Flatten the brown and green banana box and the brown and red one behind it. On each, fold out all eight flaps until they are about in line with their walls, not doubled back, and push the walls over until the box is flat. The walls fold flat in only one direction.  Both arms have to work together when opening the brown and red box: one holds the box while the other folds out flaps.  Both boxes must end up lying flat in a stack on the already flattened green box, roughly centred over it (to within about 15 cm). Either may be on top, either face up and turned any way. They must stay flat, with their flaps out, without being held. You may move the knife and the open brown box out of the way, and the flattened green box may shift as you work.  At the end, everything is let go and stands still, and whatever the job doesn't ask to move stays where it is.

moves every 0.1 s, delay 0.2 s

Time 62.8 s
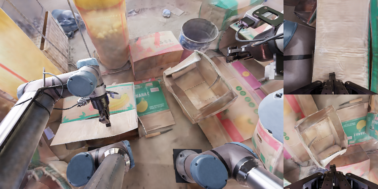C565 R571584325499588548400498502000 L450652276513578438485563576000

L503522496
L502520497
L501518499
R497501500499500501500 L499504504
R495502501498500502500 L496490510
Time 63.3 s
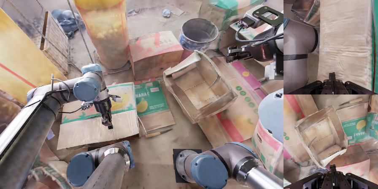C565 R571584325499588548400498502000 L450658274513577438485564576000

R477512503493501509500 L493472518499499501500
R460520506488501516500 L490458525499497502500
R437532508481502525500 L485456536498488508540
R419540511475503532500 L481458545498479514540
R410543512472504536500 L477467555497468522540
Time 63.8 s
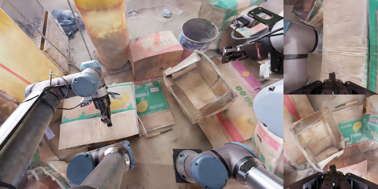C565 R565587326492590542401489503000 L449652279513577438483564575000

R405545512471504538500 L474474562497459528540
R402546512471503539500 L472482568495454532540
R400548511471502539500 L471488572493450534540
R399549505476495533500 L469495576489449534540
R399551499483489528500 L468502579485448534540
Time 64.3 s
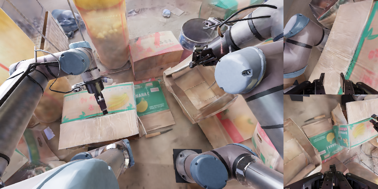C565 R537601331457588518412454514000 L442643297516579441441556559040

R401550492491483522500 L469506579482448533540
R403550487497479517500 L469510578480449531528
R404551483501476515500 L469512579479449531514
R403552481504474513500 L468513580478449531508
R407552480505476512500 L470520575479453528500
